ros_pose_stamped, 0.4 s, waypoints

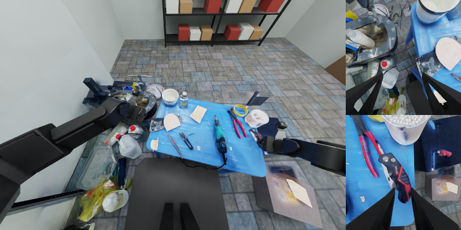R 342 -440 60, 33 -9 -94, -25 -97 1, 35. L 502 223 99, 39 -17 -91, -39 -92 0, 86. Base. Camera 218 25 568, 50 0 -87, 1 -100 0
right_pose: {position: {x: 0.3424, y: -0.4399, z: 0.0601}, orientation: {x: 0.977, y: -0.123, z: 0.172, w: 0.025}}
right_gripper: {position: 0.0346}
left_pose: {position: {x: 0.5023, y: 0.2226, z: 0.0987}, orientation: {x: 0.957, y: -0.196, z: 0.211, w: 0.044}}
left_gripper: {position: 0.0862}
base: {forward: 0.0000, left: 0.0000, turn_left: 0.000}

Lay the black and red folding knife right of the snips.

right_pose: {position: {x: 0.3422, y: -0.4361, z: 0.0613}, orientation: {x: 0.977, y: -0.123, z: 0.173, w: 0.020}}
right_gripper: {position: 0.0000}
left_pose: {position: {x: 0.5023, y: 0.2220, z: 0.0984}, orientation: {x: 0.956, y: -0.197, z: 0.211, w: 0.046}}
left_gripper: {position: 0.0884}
base: {forward: 0.0000, left: 0.0000, turn_left: -0.001}
